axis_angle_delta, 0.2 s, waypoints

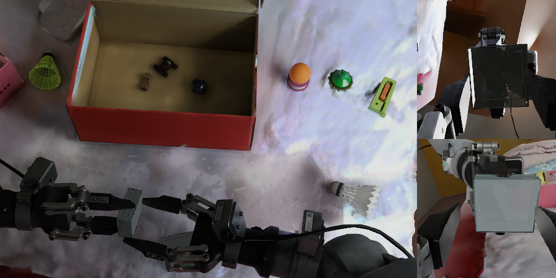R 343 -5 219, 0 100 0, 97 0 -26, 65. L 346 10 221, 20 -98 -8, 26 -2 96, 46. Camera 142 -153 975, 41 10 -91, 23 -97 0

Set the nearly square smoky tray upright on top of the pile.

right position: 0.2 -2.4 0.2; rotation: 0.69 0.37 -0.62 0.2; gripper: 6.5
left position: -0.6 0.7 0.0; rotation: 1.00 0.07 -0.01 3.1; gripper: 3.7
